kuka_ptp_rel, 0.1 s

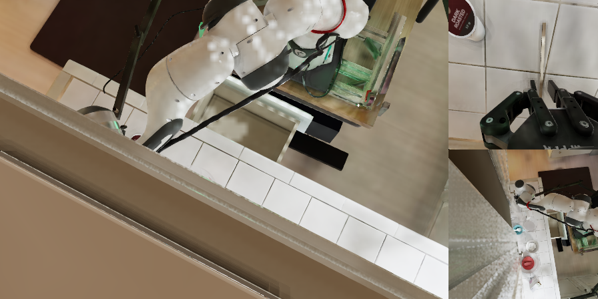R joints -15 42 -25 -85 19 123 42, 585 -410 28, -1 -1 -100, 100 4 -1, 28. Camera 707 41 1516, -20 -9 -98, -39 92 0

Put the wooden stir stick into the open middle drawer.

PTP_REL {A1 -0.08, A2 0.17, A3 0.10, A4 -0.04, A5 0.04, A6 0.22, A7 -0.03}
GRIP(28.4)
